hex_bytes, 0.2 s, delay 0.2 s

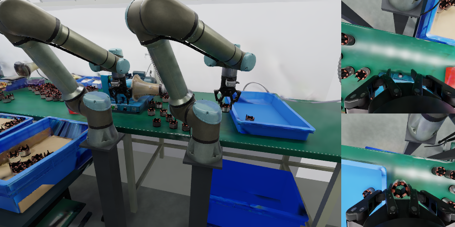R 299 389 997, 0 100 0, -99 0 12, 49. L -299 423 1154, 0 100 9, -100 0 7, 67. Camera 519, 0 40 92, 100 0 0

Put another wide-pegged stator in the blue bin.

8055638568008008009327AA54483A7FE8458103C1
